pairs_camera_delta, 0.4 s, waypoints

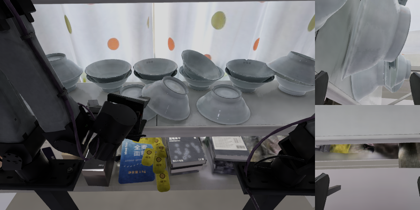R 591 -55 370, 4 -5 100, 100 -2 -4, 87. L -43 18 515, 22 -46 86, 17 -85 -49, 80. Camera 408, -1 -81 -59

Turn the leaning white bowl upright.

R: position x=+0 y=+0 z=+0 | L: position x=+25 y=-34 z=+61 rotation rx=-0.2 ry=+1.3 rz=+0.0 grip=-1
